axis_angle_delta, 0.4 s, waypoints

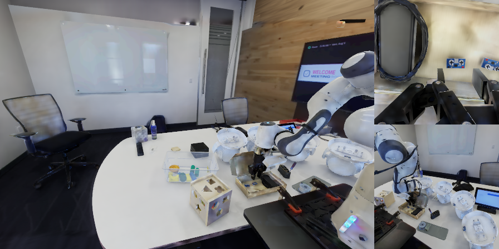R 433 1 56, 0 -1 -100, -8 100 -1, 41. Camera -150 634 655, 89 -29 -35, -29 -96 3

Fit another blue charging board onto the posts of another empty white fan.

position: 0.2 0.3 -4.3; rotation: 0.83 0.26 -0.49 0.5; gripper: 4.1
